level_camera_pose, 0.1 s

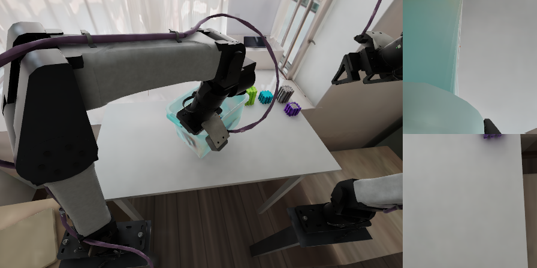R 425 256 414, -4 90 43, 100 0 10, 90. L -8 371 322, -25 94 23, -66 1 -75, 11. Camera 560, 4 78 63, 100 -5 0
R606564353496590543600500510090 L498593331475594523434501425011

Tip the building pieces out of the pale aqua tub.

L504585329489597520448512415000
